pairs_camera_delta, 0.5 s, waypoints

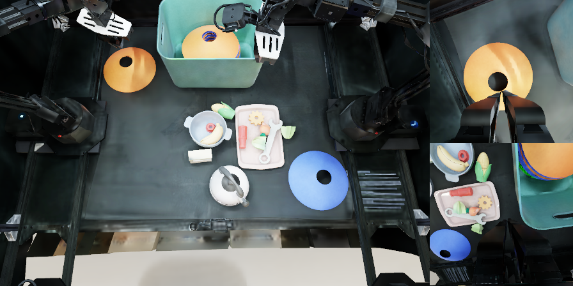R 115 -224 678, -15 29 95, 11 -95 31, 0. L -302 -309 804, 5 15 99, 95 31 -10, 0. Camera 814, 1 -31 -95

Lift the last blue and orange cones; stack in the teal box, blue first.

R: position x=+43 y=+50 z=-13 rotation rx=-0.2 ry=-2.9 rz=-8.5 | L: position x=-4 y=+6 z=+13 rotation rx=-0.5 ry=+0.0 rz=+0.3
